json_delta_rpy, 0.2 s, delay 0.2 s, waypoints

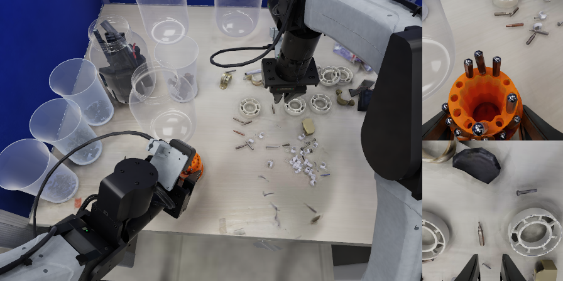R 415 -120 48, -1 0 -100, 8 -100 0, 18. L 244 77 42, 71 -40 -57, -49 -87 0, 53. Camera 51 4 564, 44 4 -90, 5 -100 -2

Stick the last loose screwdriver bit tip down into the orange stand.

{"right": {"position": {"x": -9.2, "y": 5.1, "z": -24.2}, "rotation": {"roll": -0.4, "pitch": 0.7, "yaw": 4.1}}, "left": {"position": {"x": 0.2, "y": -0.2, "z": 0.3}, "rotation": {"roll": 0.8, "pitch": 0.2, "yaw": 0.2}, "grip": 0.43}}
